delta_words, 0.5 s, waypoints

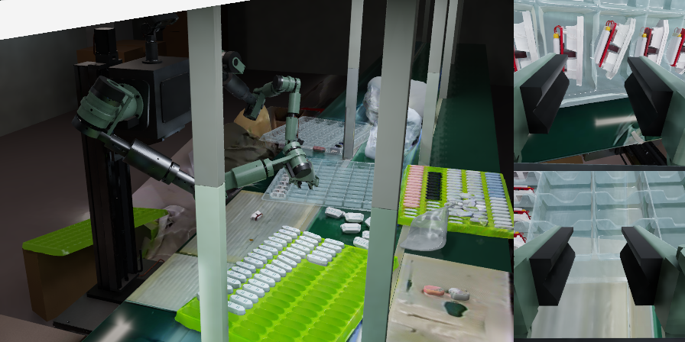R 178 764 1940, 20 66 73, 96 1 -28, 31. L 132 780 2212, -9 94 -33, -23 -34 -91, 39. Camera 846, 0 34 94, 100 0 0

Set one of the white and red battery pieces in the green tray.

R right 4 down 7 away 20 tipaway 1 ccw 2 tipright 1 open 3 L right 0 tipaway 0 open 2
